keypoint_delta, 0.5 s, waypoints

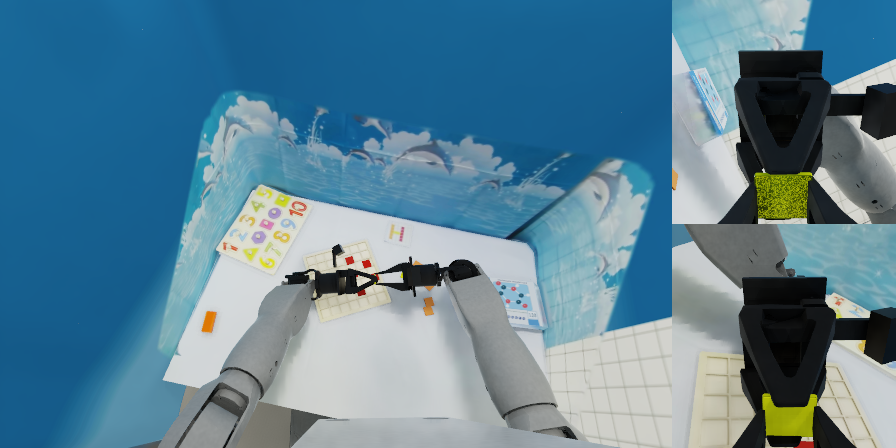R 111 778 278, -98 21 0, -7 -33 94, 23. L 94 781 276, 98 -21 1, -20 -92 -34, 24. Base. Head 0 60. Camera 913, -1 87 50, 100 1 0

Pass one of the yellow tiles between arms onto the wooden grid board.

R500500500501506481499493519 L500499500501505502500496499 B500500500
